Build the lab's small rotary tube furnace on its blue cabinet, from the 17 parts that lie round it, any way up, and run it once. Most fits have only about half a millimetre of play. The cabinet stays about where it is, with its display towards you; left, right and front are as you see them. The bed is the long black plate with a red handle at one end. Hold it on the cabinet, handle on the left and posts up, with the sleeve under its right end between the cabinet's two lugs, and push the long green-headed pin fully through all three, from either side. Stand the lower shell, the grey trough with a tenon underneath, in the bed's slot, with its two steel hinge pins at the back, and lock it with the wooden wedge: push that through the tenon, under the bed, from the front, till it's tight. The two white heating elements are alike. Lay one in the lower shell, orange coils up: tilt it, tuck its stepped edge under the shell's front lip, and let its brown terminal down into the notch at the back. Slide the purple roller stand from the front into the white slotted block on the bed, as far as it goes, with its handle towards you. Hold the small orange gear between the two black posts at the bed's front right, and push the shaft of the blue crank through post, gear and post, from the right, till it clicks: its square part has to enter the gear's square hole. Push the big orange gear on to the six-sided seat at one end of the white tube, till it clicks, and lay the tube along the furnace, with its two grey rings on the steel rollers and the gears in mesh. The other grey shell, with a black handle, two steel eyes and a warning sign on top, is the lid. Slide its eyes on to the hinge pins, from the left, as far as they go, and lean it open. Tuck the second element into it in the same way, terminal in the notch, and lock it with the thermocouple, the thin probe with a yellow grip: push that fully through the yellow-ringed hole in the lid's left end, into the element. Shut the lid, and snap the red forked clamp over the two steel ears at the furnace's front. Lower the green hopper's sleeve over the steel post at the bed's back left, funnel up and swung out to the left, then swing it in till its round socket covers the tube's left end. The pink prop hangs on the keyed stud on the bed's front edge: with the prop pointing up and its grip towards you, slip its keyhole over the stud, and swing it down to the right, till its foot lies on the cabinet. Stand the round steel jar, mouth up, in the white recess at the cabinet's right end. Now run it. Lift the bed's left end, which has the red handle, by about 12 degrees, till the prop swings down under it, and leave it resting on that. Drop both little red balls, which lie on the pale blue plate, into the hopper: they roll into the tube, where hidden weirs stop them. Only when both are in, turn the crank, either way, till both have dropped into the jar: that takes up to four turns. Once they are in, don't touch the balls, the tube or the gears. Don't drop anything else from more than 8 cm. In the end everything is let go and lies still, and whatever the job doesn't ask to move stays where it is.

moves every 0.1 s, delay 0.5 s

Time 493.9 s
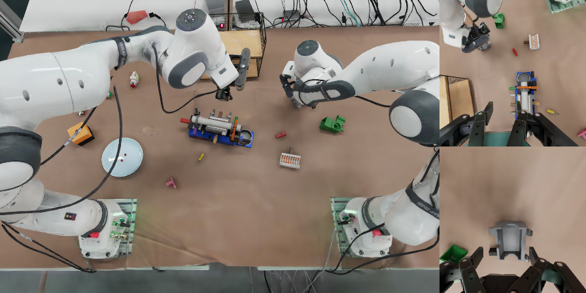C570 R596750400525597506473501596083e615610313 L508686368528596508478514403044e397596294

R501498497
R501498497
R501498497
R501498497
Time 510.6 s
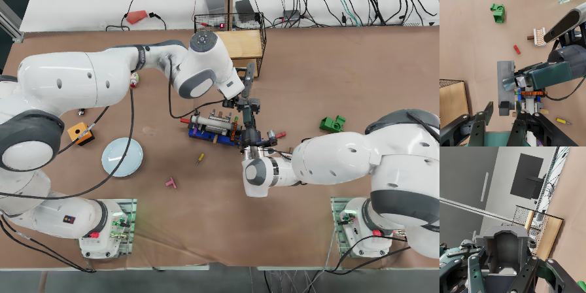C570 R525707371497492600528596509066e586611280 L513702371527596510478516404035e401602303

R498500498 L498498501
R498500498 L498498501
R499500498
R499501498
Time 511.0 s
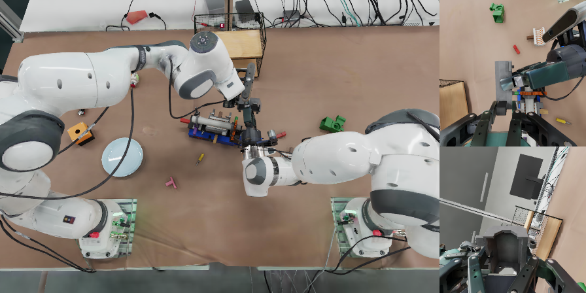C570 R525707371497492600528596508066e586611281 L513702370527596510478516404027e401602303

R500501498
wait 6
L500499501499500500516
L500499501499500500516
L501499502500500500516
L502499501500500500510
R503501504 L504500498
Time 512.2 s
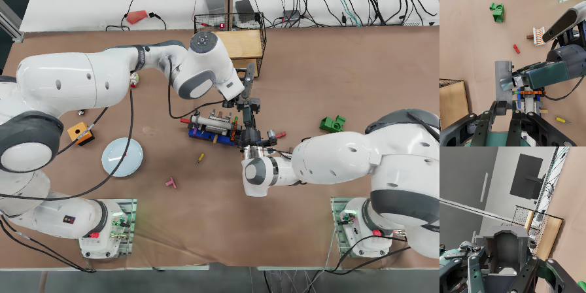C570 R524707371497492600528596508066e586611280 L513702370527596510478516404027e401601303

R503501504 L504500498
R503501504 L504500498
R502501504 L504501498
R502501504 L504501498
